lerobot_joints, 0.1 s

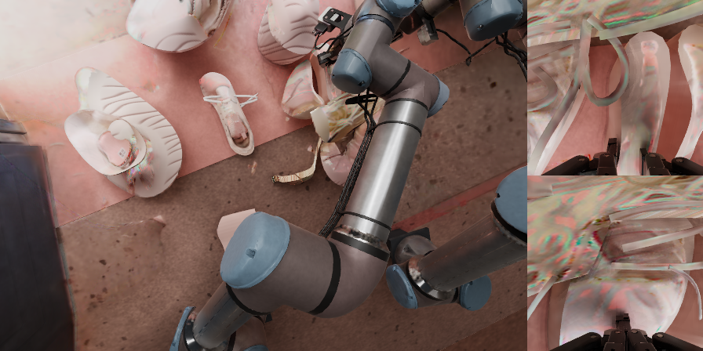R joints 77 -40 62 -97 -71 -17, 747 -275 122, -17 37 -91, 0 93 38, 0. L joints 50 -30 43 -104 -93 -43, 730 -137 137, 0 -6 -100, -6 100 -6, 22. Camera 547 210 795, -15 -9 -98, -25 -96 12
{"right_j1.pos": 77.3, "right_j2.pos": -39.8, "right_j3.pos": 62.4, "right_j4.pos": -96.9, "right_j5.pos": -71.1, "right_j6.pos": -16.6, "right_grip.pos": 0, "left_j1.pos": 49.5, "left_j2.pos": -30.2, "left_j3.pos": 42.7, "left_j4.pos": -104.2, "left_j5.pos": -92.9, "left_j6.pos": -43.4, "left_grip.pos": 25}

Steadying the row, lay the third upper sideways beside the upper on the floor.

{"right_j1.pos": 77.3, "right_j2.pos": -39.6, "right_j3.pos": 62.3, "right_j4.pos": -96.6, "right_j5.pos": -71.2, "right_j6.pos": -16.6, "right_grip.pos": 0, "left_j1.pos": 49.6, "left_j2.pos": -31.7, "left_j3.pos": 38.7, "left_j4.pos": -99.2, "left_j5.pos": -92.9, "left_j6.pos": -43.3, "left_grip.pos": 0}
